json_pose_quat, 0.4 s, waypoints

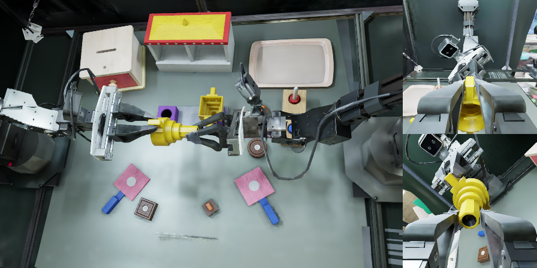R -6 -35 210, -1 100 0, 70 1 -71, 24. L -3 35 258, -1 -100 3, -100 1 1, 12. Camera -241 -192 854, 33 20 -92, 7 -98 -18
{"right": {"position": [-0.006, -0.035, 0.210], "rotation": [0.656, -0.653, -0.272, -0.263], "gripper": 0.024}, "left": {"position": [-0.003, 0.035, 0.258], "rotation": [0.511, 0.493, -0.493, 0.502], "gripper": 0.012}}

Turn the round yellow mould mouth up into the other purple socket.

{"right": {"position": [-0.005, -0.035, 0.210], "rotation": [0.655, -0.654, -0.271, -0.265], "gripper": 0.041}, "left": {"position": [-0.003, 0.035, 0.259], "rotation": [0.512, 0.492, -0.493, 0.502], "gripper": 0.000}}
